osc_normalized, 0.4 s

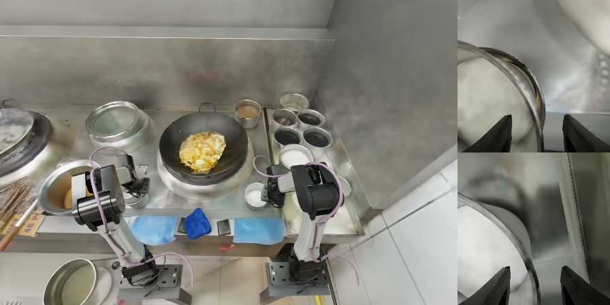R 328 -220 18, 27 1 -96, -26 -96 -9, 38. L 363 383 73, 34 8 -94, 0 -100 -9, 39. Camera -128 -9 917, 64 -2 -77, -2 -100 1

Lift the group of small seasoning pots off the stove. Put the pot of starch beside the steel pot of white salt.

[0.005, 0.000, 0.003, -0.003, 0.001, 0.000, 1.00, 0.005, 0.003, 0.001, 0.004, -0.003, 0.009, 1.00]
